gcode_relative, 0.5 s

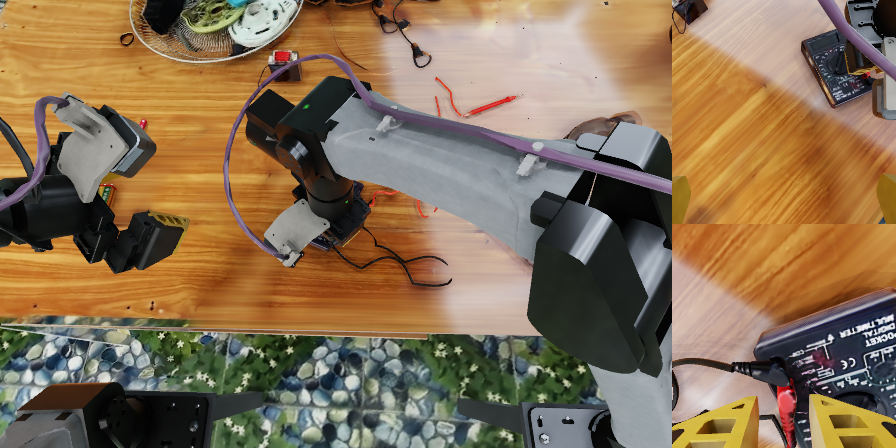R 272 48 43, -4 2 -100, 70 72 -1, 20. L 251 241 195, 50 -47 -73, -72 -69 -5, 93. Camera 62 14 572, 38 5 -93, 3 -100 -4

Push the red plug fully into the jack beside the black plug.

T1 G91 G1 X-0.2 Y0.0 Z-0.7 A0.0 B0.4 C0.2 S20.9
